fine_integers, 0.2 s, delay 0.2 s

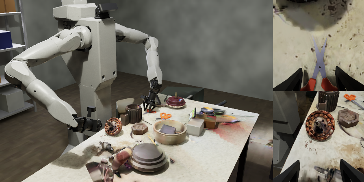R 338 -368 160, -18 88 -43, 98 21 1, 59. L 313 236 23, -11 -42 -90, -97 25 0, 50. Camera 1360 -1450 908, -53 78 -34, 83 56 0
33777,-36779,15997,-13358,-16616,-8487,5948,31291,23562,2314,16992,-21819,3830,4972

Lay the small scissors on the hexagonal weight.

33770,-36777,15991,-13357,-16616,-8486,6032,31192,23482,1304,16950,-21821,3852,5018
